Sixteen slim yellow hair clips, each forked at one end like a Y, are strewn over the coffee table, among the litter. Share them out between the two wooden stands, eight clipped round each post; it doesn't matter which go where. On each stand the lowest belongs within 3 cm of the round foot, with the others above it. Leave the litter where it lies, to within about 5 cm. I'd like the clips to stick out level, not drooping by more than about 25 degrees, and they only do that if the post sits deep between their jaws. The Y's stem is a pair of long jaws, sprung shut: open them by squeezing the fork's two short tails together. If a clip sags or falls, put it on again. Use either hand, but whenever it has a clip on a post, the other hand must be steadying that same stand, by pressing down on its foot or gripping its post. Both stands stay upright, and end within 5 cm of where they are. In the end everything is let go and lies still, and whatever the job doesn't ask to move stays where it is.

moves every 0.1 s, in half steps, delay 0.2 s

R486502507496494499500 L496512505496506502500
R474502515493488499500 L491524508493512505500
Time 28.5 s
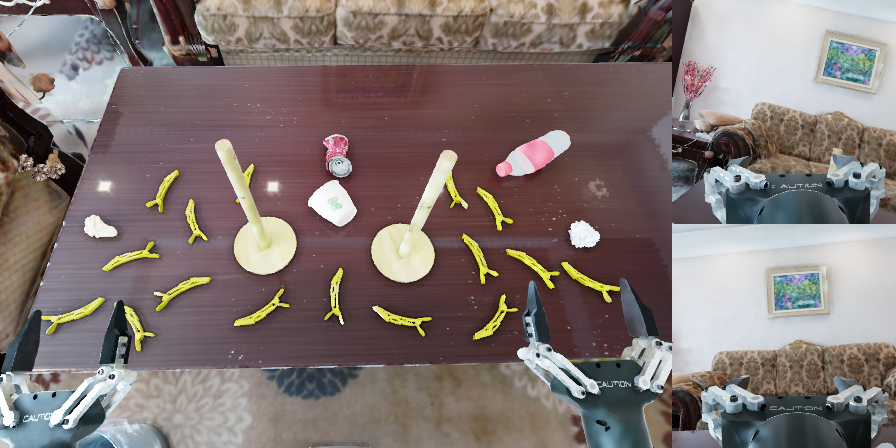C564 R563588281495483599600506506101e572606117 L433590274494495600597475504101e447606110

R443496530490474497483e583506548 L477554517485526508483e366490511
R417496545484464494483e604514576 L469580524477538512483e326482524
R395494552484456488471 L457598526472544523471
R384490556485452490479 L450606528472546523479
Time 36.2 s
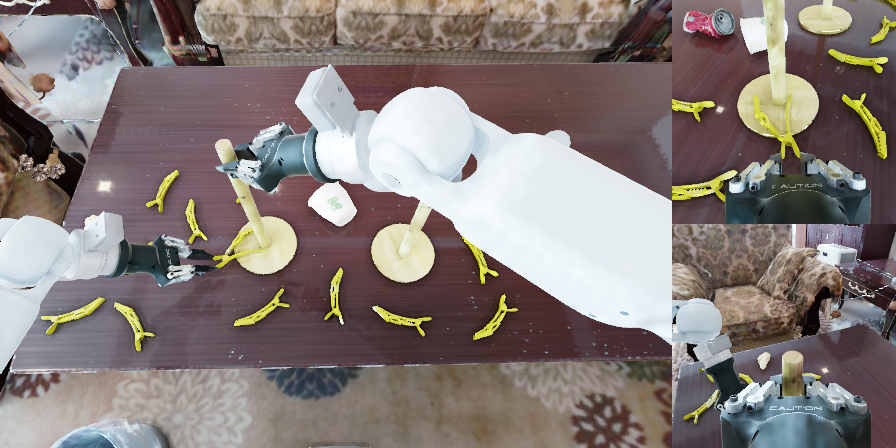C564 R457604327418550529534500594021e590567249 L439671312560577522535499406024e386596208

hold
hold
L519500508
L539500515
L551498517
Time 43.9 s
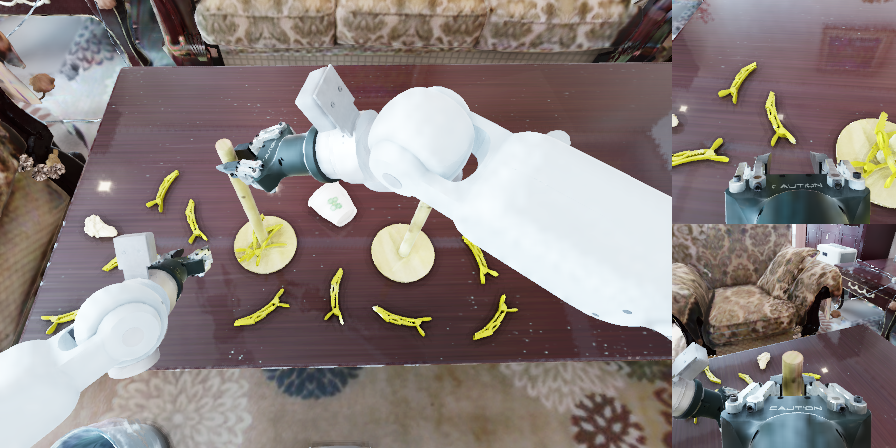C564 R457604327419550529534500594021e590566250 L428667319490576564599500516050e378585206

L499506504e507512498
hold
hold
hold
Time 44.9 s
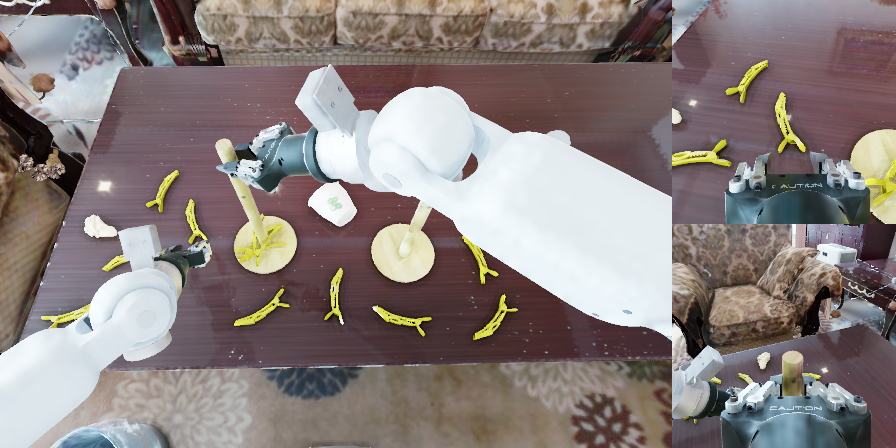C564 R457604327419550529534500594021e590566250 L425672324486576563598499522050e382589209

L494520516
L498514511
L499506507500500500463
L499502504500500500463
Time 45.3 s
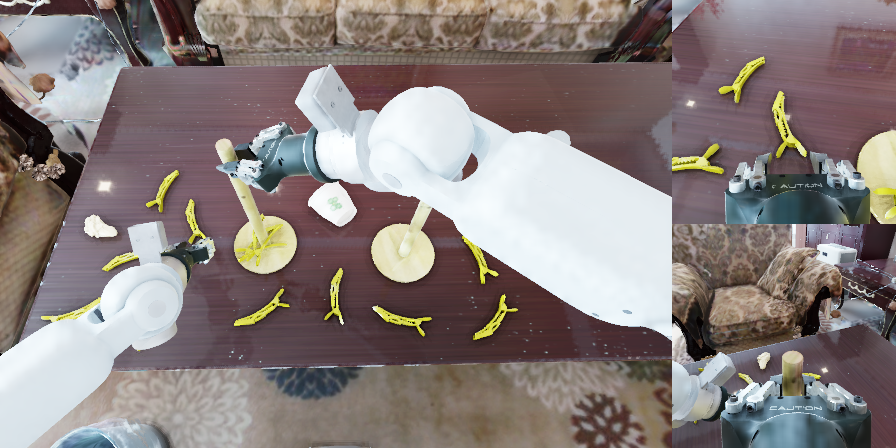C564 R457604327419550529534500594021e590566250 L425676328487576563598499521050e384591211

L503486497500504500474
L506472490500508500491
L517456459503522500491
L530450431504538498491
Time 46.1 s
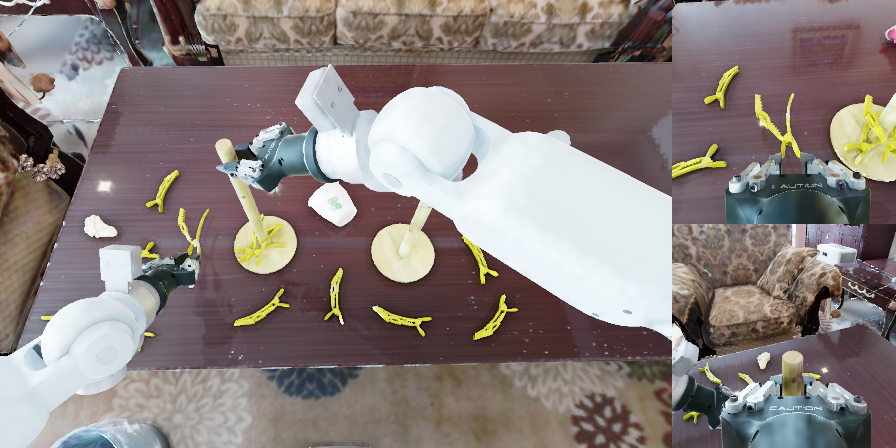C564 R457604327419550529534500594021e590566250 L430666313506575566600500492023e372579199

L581474449497550500490
L588486483493542502490
L568492513497526500490
L532500527499510502490
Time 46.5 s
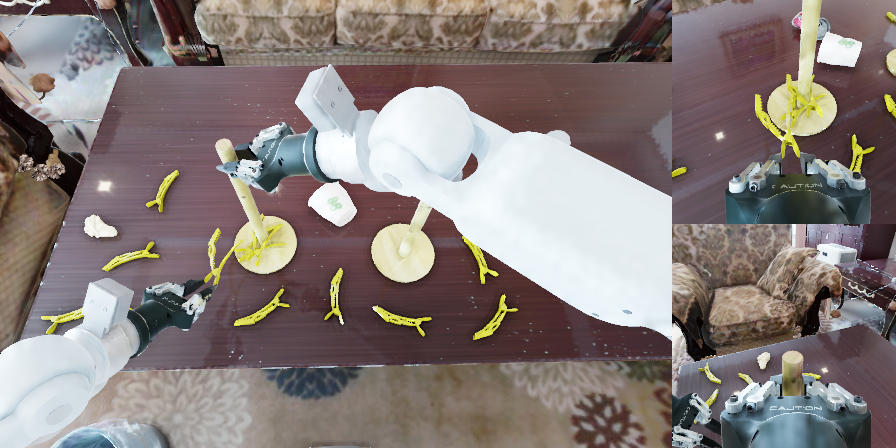C564 R457604327419550529534500594021e590566250 L445660298530576558589500454023e367570191

L511504515
L505498507
hold
hold
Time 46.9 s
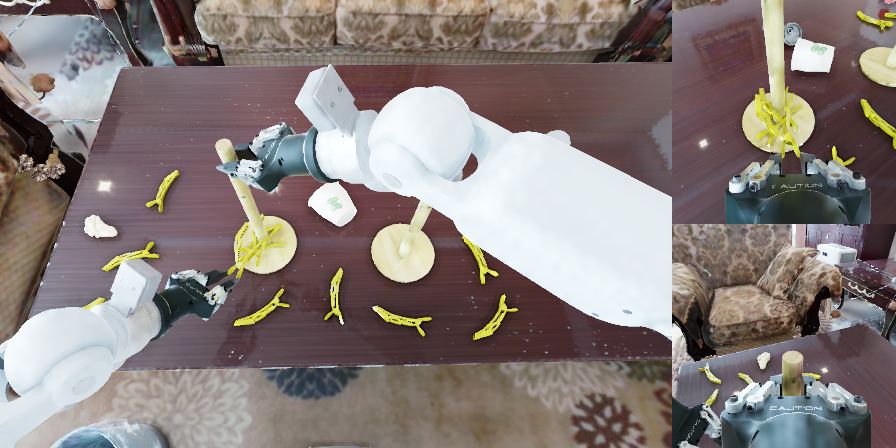C564 R457604327419550529534500594021e590566250 L452659302534577554585500447023e369574197

L508500518
L517500533
L523498541
L520498541
L514498533e513496535
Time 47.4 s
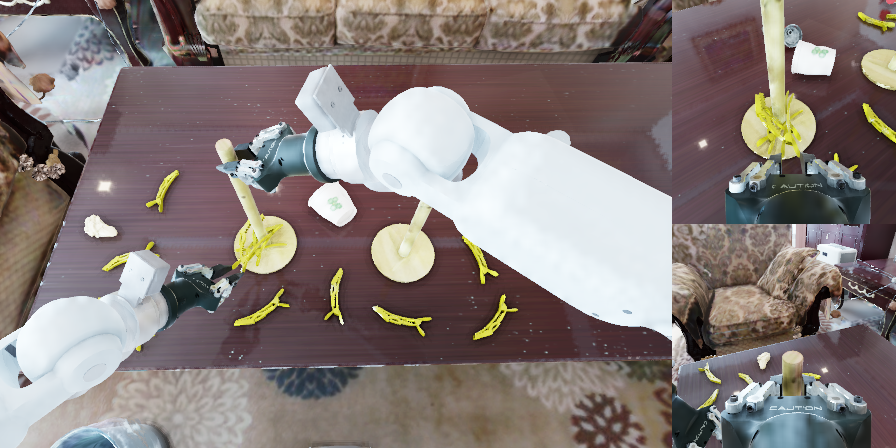C564 R457604327419550529534500594021e590566250 L454660305534577554585500447023e371575200

L510498525e506486529
L504502511500498500528
L499502504500498500528
L491486495500500500521
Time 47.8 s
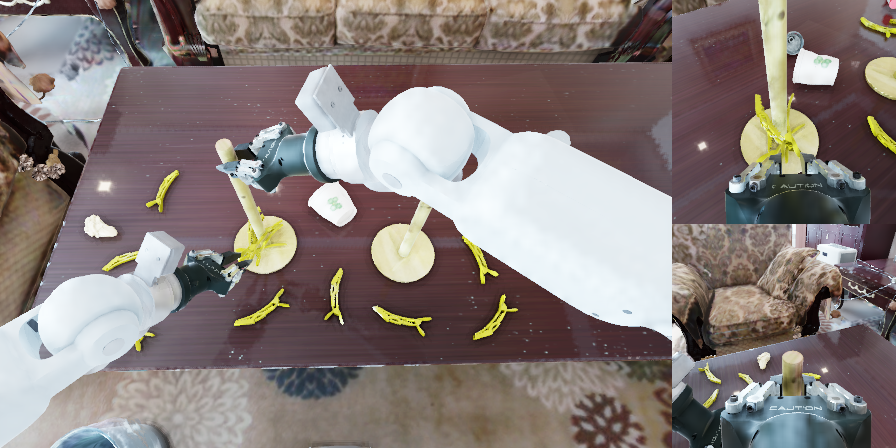C564 R457604327419550529534500594021e590566250 L457659311534577554585500447026e373575206

L485474490500500500506e485466493
L446470501497498500500e478454486
L410474512496496502500
L377498539496490505500
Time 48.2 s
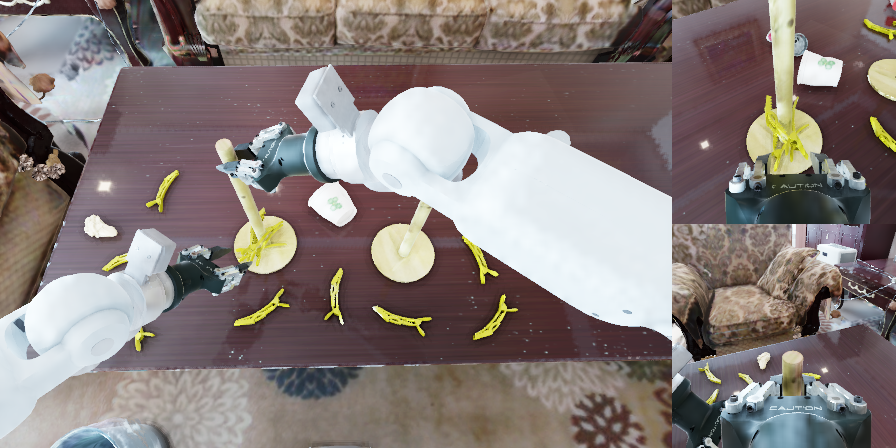C564 R457604327419550529534500594021e590566250 L454656311534577554585500447050e372572205

L373518559496490505500
L371530571495490503500
L371534576495488503500
L373536578497488503500
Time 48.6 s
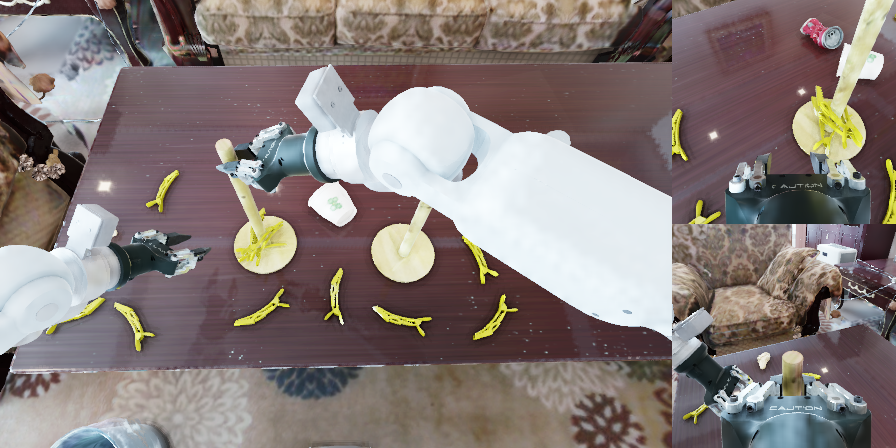C564 R457604327419550529534500594021e590566250 L432656319530579553587499451050e370567204

L374536579497490503500
L379538573497490503500
L389536571497490503500
L423534550497494503500
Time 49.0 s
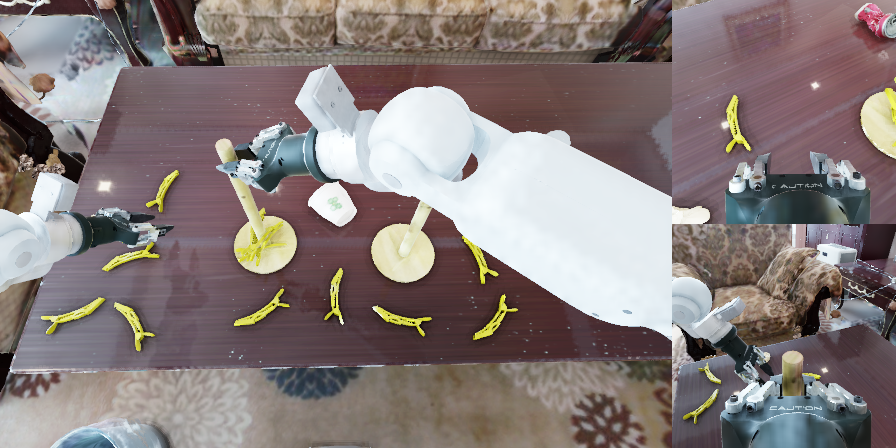C564 R457604327419550529534500594021e590566250 L408663334526581552590499456050e374569212

L452524535
L481514516
L492504506
hold
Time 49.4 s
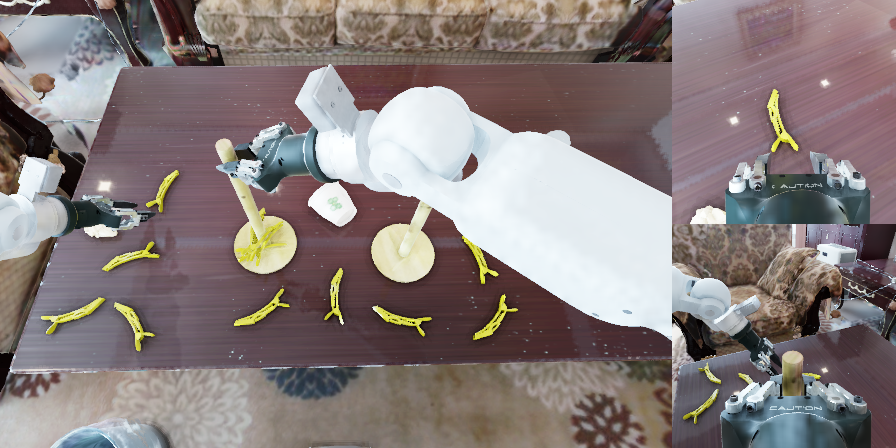C564 R457604327419550529534500594021e590566250 L396669343524582552591500459050e380572221

hold
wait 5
L503512508
L505524515
L507532517500498500500
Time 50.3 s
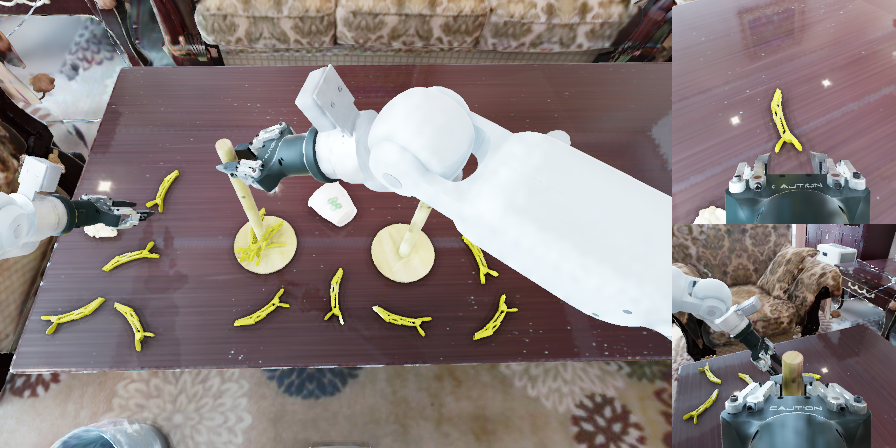C564 R457604327419550529534500594021e590566250 L395670344524582552591500459050e381572222

L500532516
L498524511
L498516509
L496510502500498500463
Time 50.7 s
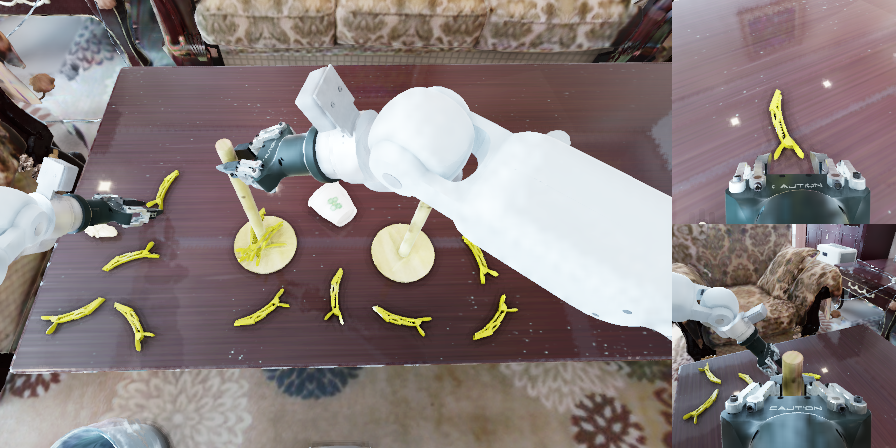C564 R457604327419550529534500594021e590566250 L397675348524582553591500459050e386575226

L497506497500498500463
L504490495500502500474
L508474494498504499491
L529456469500516500490
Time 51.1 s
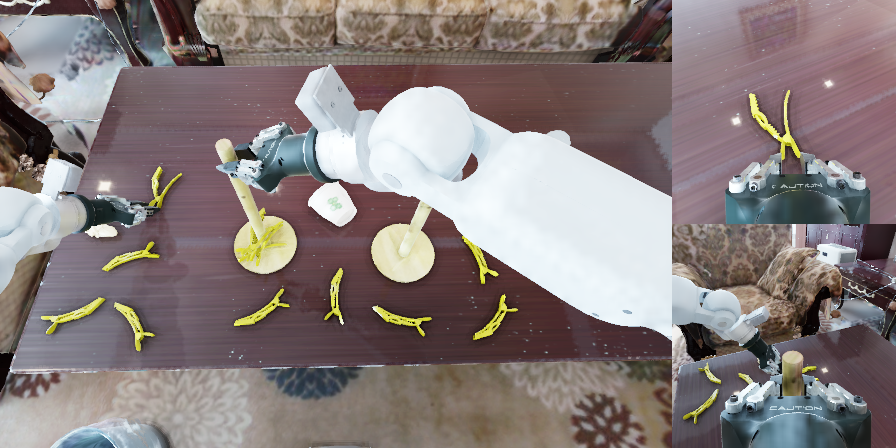C564 R457604327419550529534500594021e590566250 L397676348523582553591500459024e387576227

L550448445501526498490
L569450417500536497490
L578450406501542498490
L582454402501542498490
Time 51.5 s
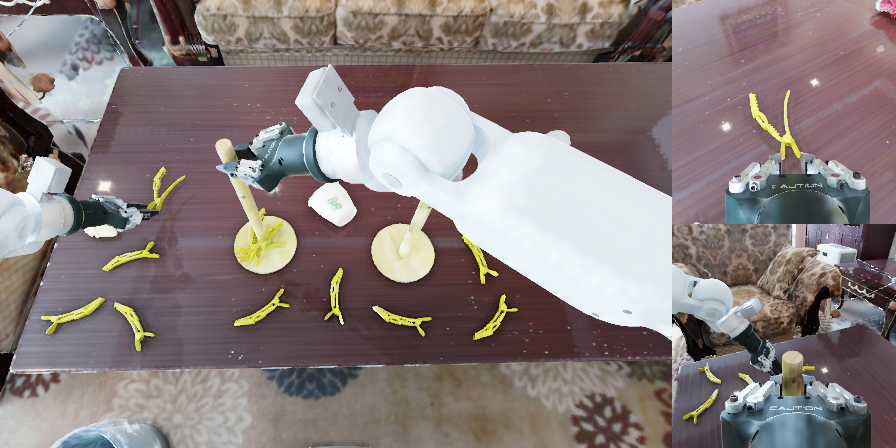C564 R457604327419550529534500594021e590566250 L402668340530582549585500448024e380570221

L585456401500540497490
L594460406500540497490
L600462412500540500490
L604474434500534500490
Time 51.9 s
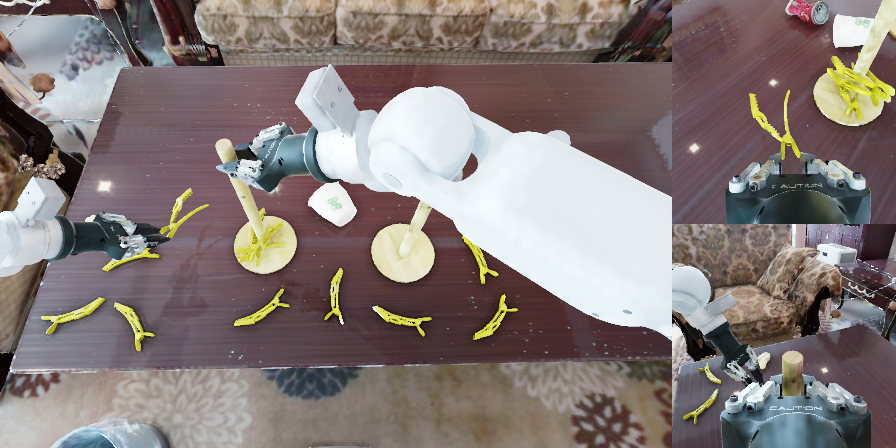C564 R457604327419550529534500594021e590566250 L418658321544581539567500425024e371563210

L605482458500528500490
L575492483499516502490
L551496502499506502490
L520500504
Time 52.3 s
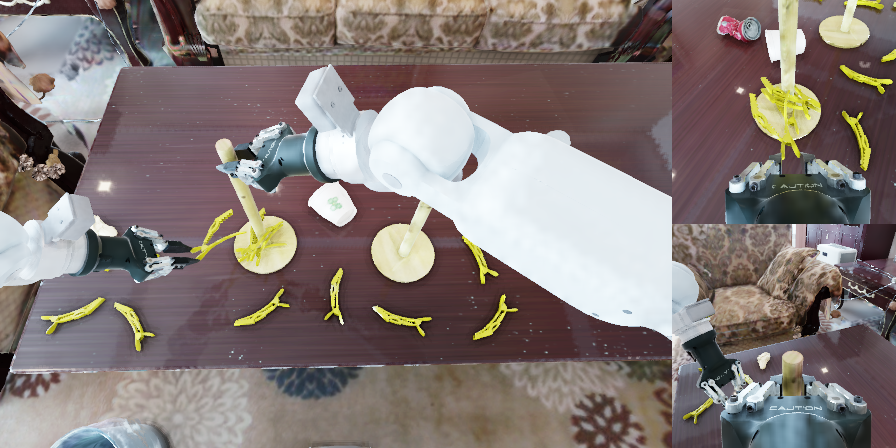C564 R457604327419550529534500594021e590566250 L437654309551582528549500413024e370560209

L507500501
hold
hold
L516498509
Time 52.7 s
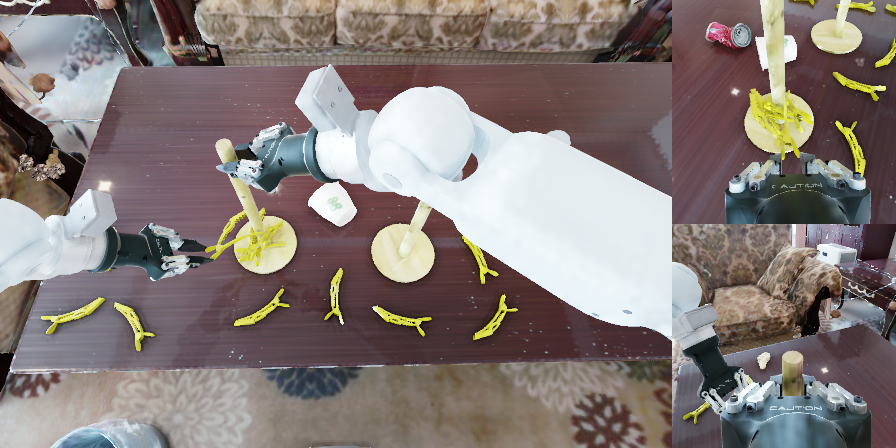C564 R457604327419550529534500594021e590566250 L442654310551582527547500412024e372561212

L533498517
L546498521
L541498522
L530498518
L522496514
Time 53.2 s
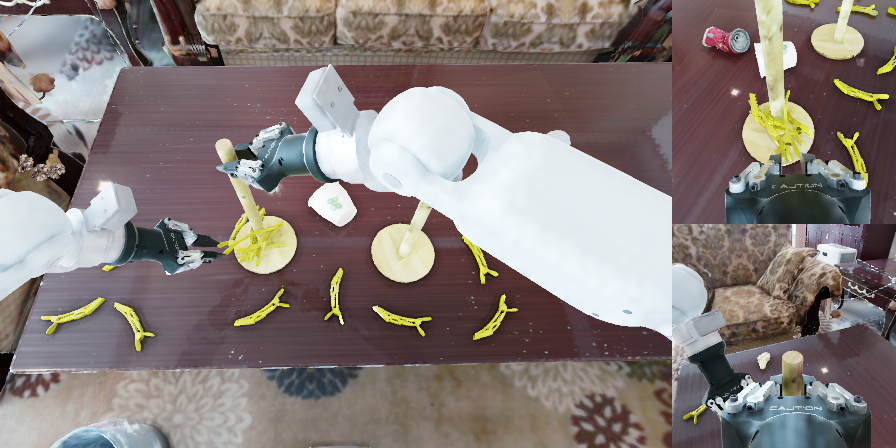C564 R457604327419550529534500594021e590566250 L448654313550582527547500412024e374562215

L509498508498500499527
L503498505501500498528
L490490499500494500520
L484484488500488500506e483480480
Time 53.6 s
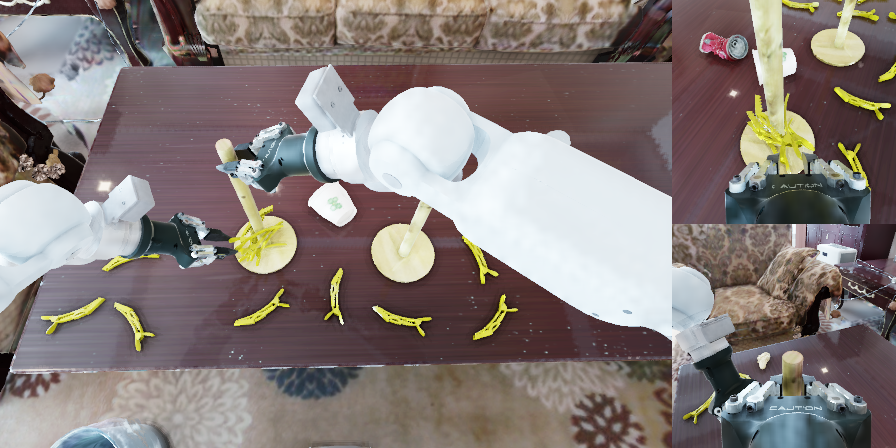C564 R457604327419550529534500594021e590566250 L452653315551582527547500412044e375562217

L471486475500470500500e470482453
L460498460499452502500
L462510446496444502500
L467510443496440502500
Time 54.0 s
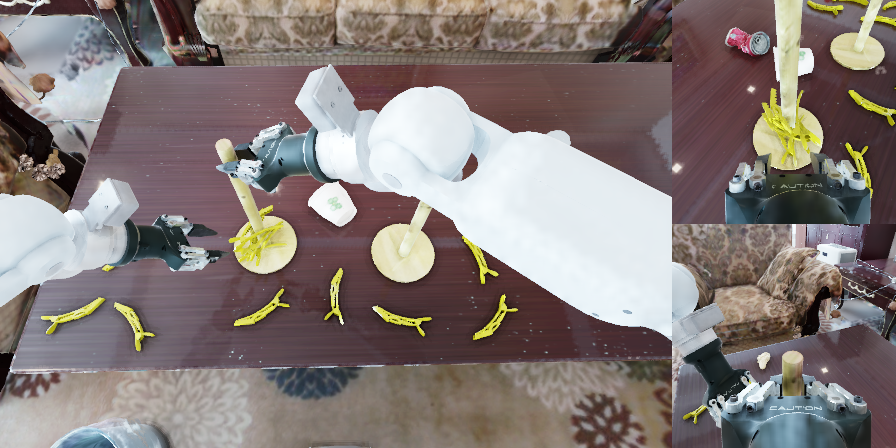C564 R457604327419550529534500594021e590566250 L444652312542582538567501425050e371561210

L470512443497438500500
L471516441497438500500
L470516443497436500500
L470516443496436499500e498504487
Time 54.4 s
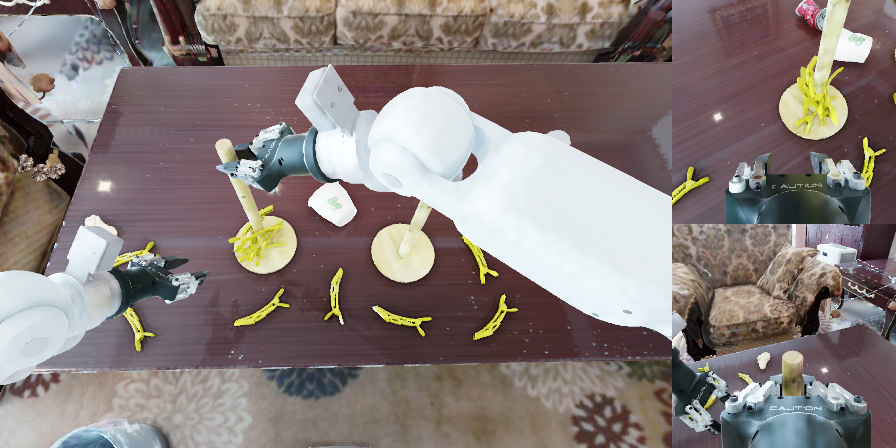C564 R457604327419550529534500594021e590566250 L435655303522584550591501460050e367562199

L470518440497438497500e501510496
L467522440497438500500
L471524438496436499500
L475520444497436497500
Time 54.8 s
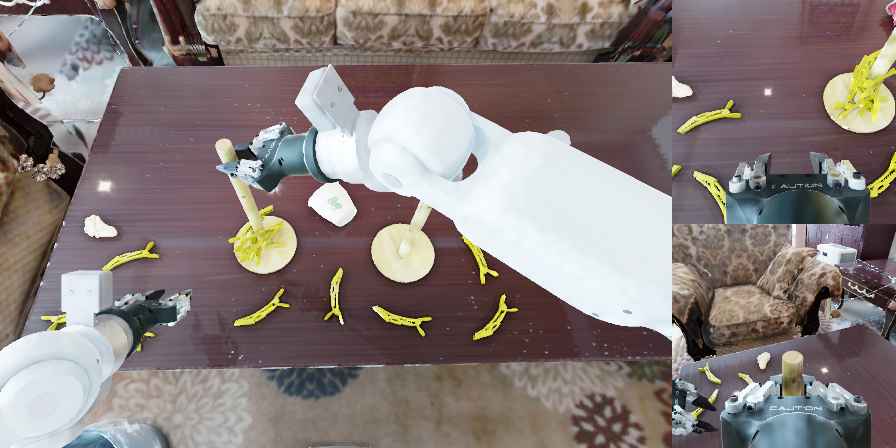C564 R457604327419550529534500594021e590566250 L426659292495585553600501508050e366565196

L467522443497436497500
L467524443497436497500
L466524450497440497500
L467526456498444496500
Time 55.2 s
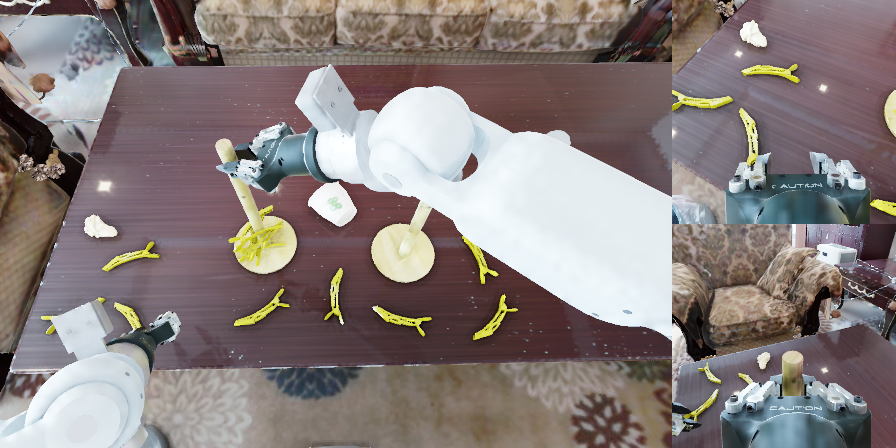C564 R457604327419550529534500594021e590566250 L418663280471586543584500555050e369571199

L471524472498462499500
L479524487500480500500
L488514495500490500500
L497506497
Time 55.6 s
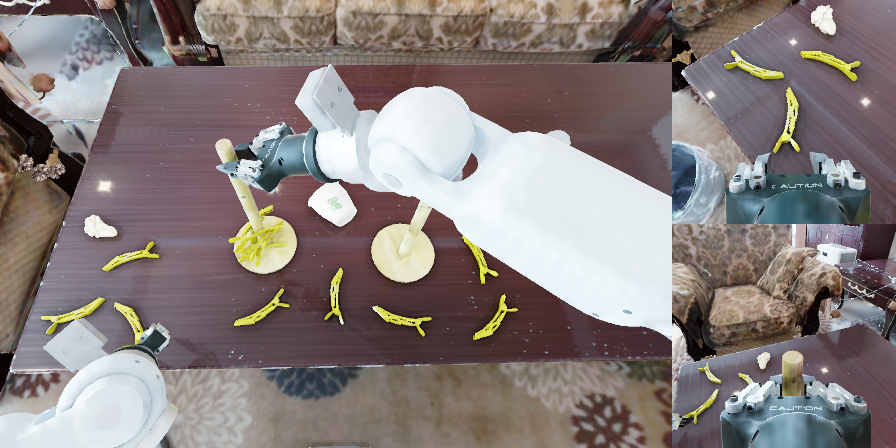C564 R457604327419550529534500594021e590566250 L412668272460586531560500580050e371576201

hold
hold
hold
hold
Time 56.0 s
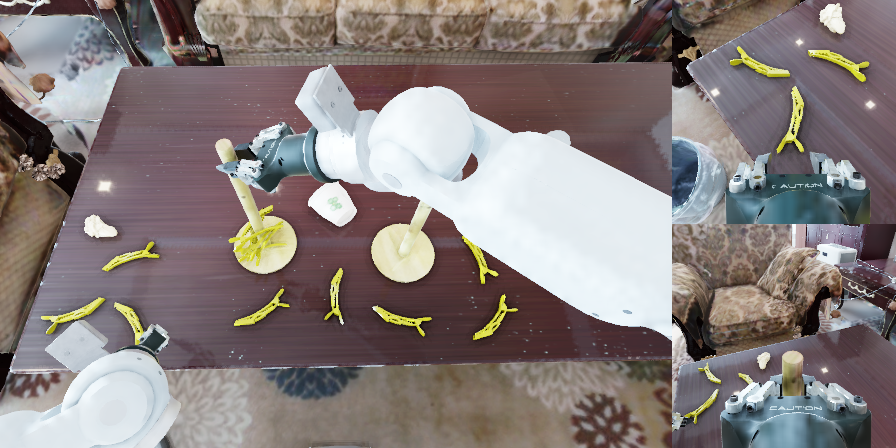C564 R457604327419550529534500594021e590566250 L412669272459586530559500581050e372576201

L495512503
L489526509
L485532508
L485532505
L490526502
L494520500
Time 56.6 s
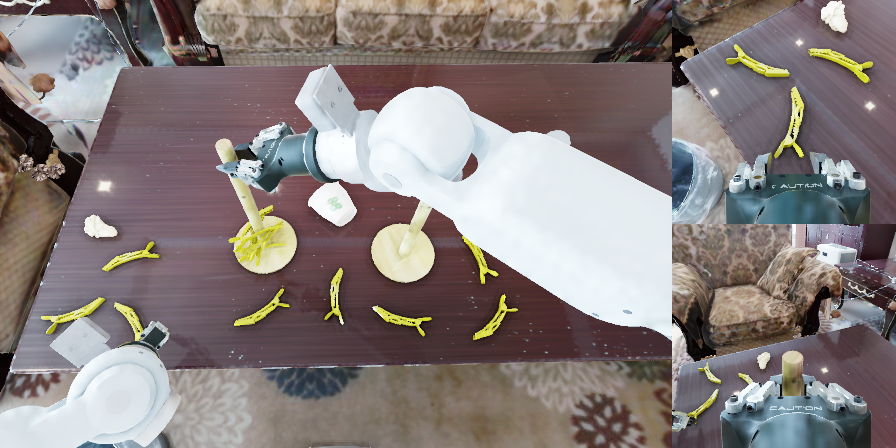C564 R457604327419550529534500594021e590566250 L410673274460586530559499581050e372577201

L497510500500498500463e502492513
L498504499500498500463e500488513
L504486501499504502474
L510472498499506502491
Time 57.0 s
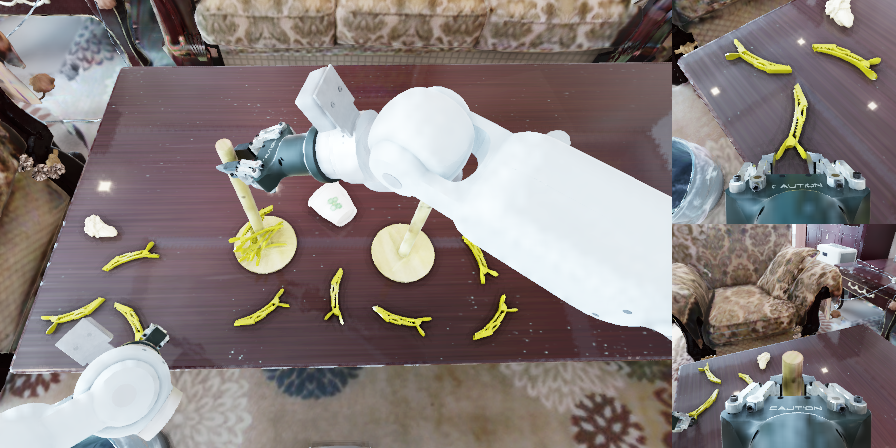C564 R457604327419550529534500594021e590566250 L408676275459586530558499582032e372577202

L544446501502522501491
L573430504505538504491
L600426504504548501490
L609428502502552501490
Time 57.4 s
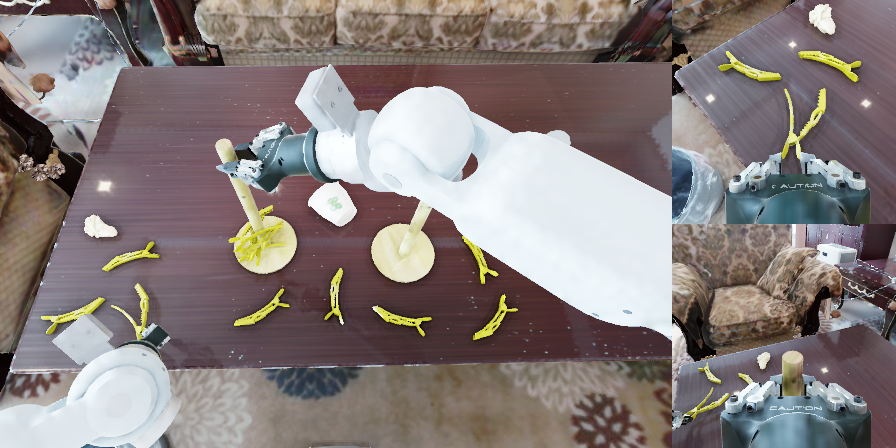C564 R457604327419550529534500594021e590566250 L416667276462585536569500572023e372574204

L613430513502554501490
L618434522501554498490
L615446541500550497490
L613456555497548497490
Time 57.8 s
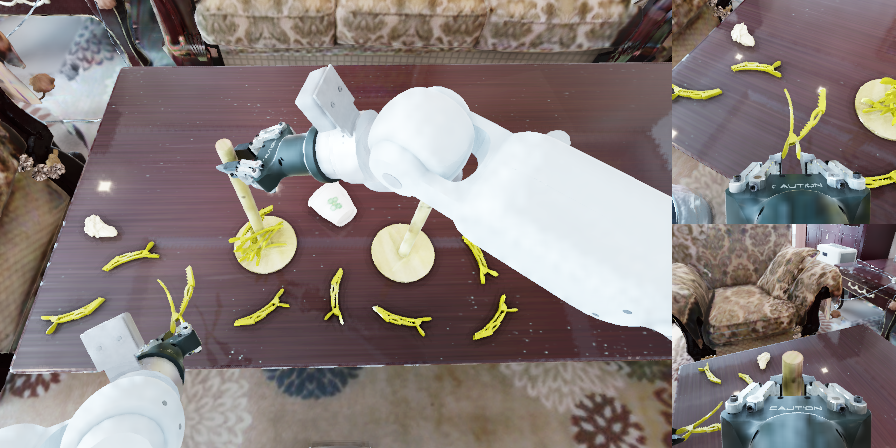C564 R457604327419550529534500594021e590566250 L435654278475584547589501546023e373573208

L591476578496538499490
L569494591496530499490
L535504575497516500490e528488548
L508504552e518484531
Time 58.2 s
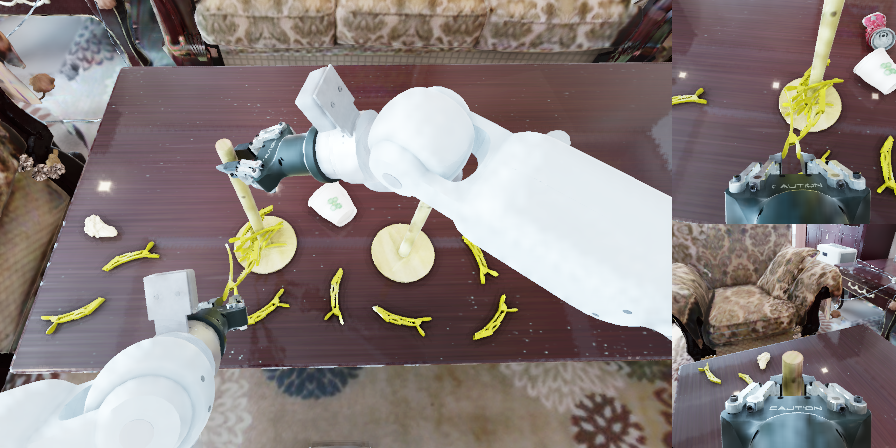C564 R457604327419550529534500594021e590566250 L459647293495586550599500511023e379572219

L500506521
L499504504
hold
hold
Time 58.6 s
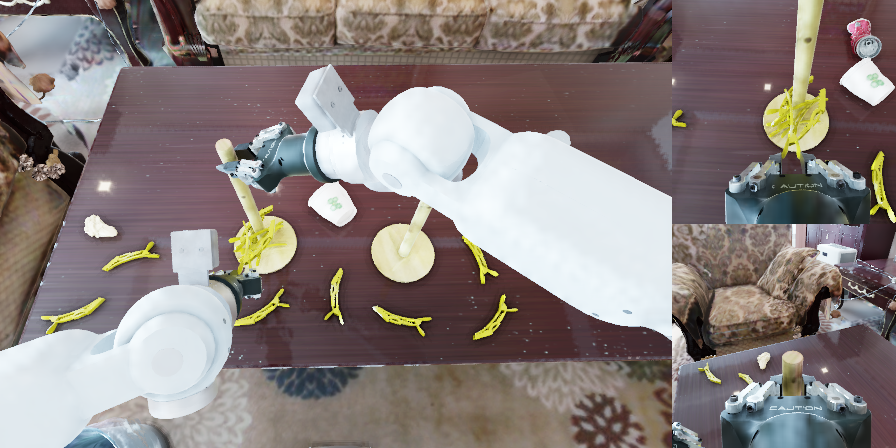C564 R457604327419550529534500594021e590566250 L460647300495586550599500510023e383571225

hold
L500502518
L499502538
L495500549
L494498550
L496498539
